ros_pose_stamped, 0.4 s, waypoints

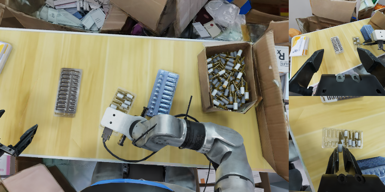R 197 59 47, 30 43 -85, 92 -35 15, 9. L 166 281 207, 75 -32 -58, -37 -93 4, 81. Camera 113 -3 753, 22 1 -98, 4 -100 0
right_pose: {position: {x: 0.1970, y: 0.0589, z: 0.0469}, orientation: {x: -0.781, y: -0.562, z: -0.258, w: 0.090}}
right_gripper: {position: 0.0088}
left_pose: {position: {x: 0.1663, y: 0.2808, z: 0.2073}, orientation: {x: 0.875, y: -0.158, z: 0.445, w: 0.103}}
left_gripper: {position: 0.0815}

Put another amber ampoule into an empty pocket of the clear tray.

right_pose: {position: {x: 0.1946, y: 0.0628, z: 0.0480}, orientation: {x: -0.781, y: -0.560, z: -0.259, w: 0.098}}
right_gripper: {position: 0.0023}
left_pose: {position: {x: 0.1659, y: 0.2802, z: 0.2075}, orientation: {x: 0.875, y: -0.160, z: 0.445, w: 0.101}}
left_gripper: {position: 0.0820}
